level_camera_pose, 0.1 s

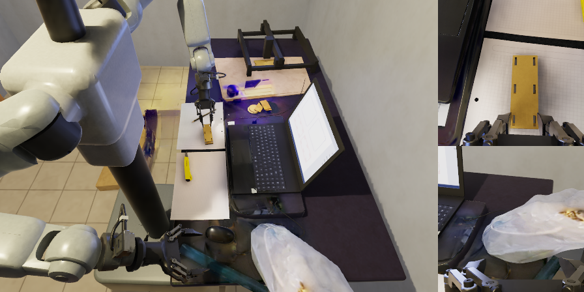R -38 699 209, 80 56 19, 24 -1 -97, 89. L -54 872 823, 6 90 -43, -99 0 -15, 35. Camera 901, 0 78 63, 100 0 0
R491675302580556519524499403089 L486718456506590457401500485035

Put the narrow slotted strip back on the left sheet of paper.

L486719455506590456401500486024
